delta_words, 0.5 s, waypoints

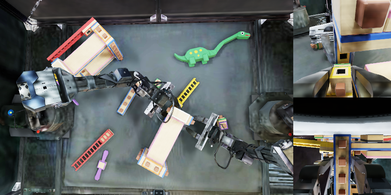R 112 809 -10, -87 17 46, -47 0 -88, 31. L 75 786 18, 75 32 -58, -61 -1 -79, 29. Camera 862, -6 99 10, 100 6 0

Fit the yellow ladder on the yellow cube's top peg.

R close 31 L left 3 down 6 away 1 tipnear 1 ccw 3 tipright 6 close 29
